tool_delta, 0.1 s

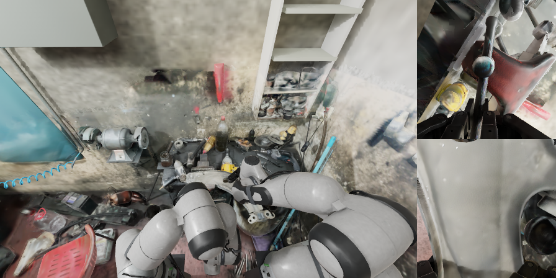R 192 963 396, 2 100 -7, 75 3 66, 85. L -7 1003 393, -2 -1 100, -56 -83 -2, 16. Camera 1088, -2 74 67, 100 2 0

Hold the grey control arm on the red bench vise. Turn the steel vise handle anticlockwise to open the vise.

R521511482498505501497 L508540499493500440485
